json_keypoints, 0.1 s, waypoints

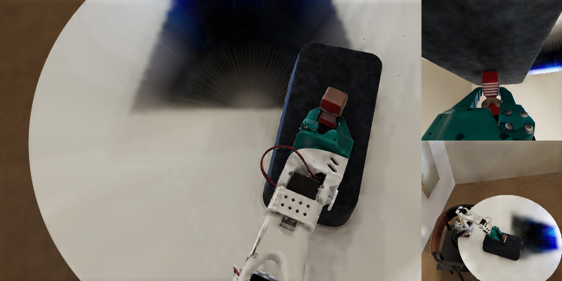R 246 -102 128, 74 -33 -59, 42 91 2, 23. Camera 1 1 775, 31 7 -95, 1 -100 -7
{"arm": {"points": [158.1, -63.5, 199.5, 237.4, -121.9, 127.8, 255.2, -83.0, 128.5]}}

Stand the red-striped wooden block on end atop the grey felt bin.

{"arm": {"points": [156.4, -64.6, 197.3, 242.9, -113.7, 129.5, 251.2, -95.5, 129.8]}}
